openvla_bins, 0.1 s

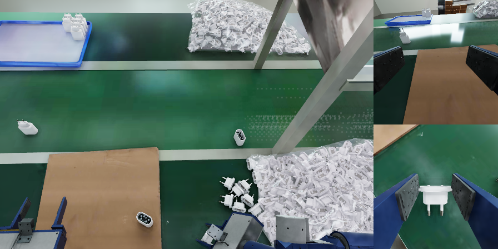R 56 320 741, -46 19 87, 57 -69 45, 43. L -377 213 682, -7 -60 80, 100 0 8, 86. Camera 842, 3 -52 -85

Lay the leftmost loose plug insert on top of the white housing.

128 127 127 128 128 128 118 128 128 128 128 128 128 255
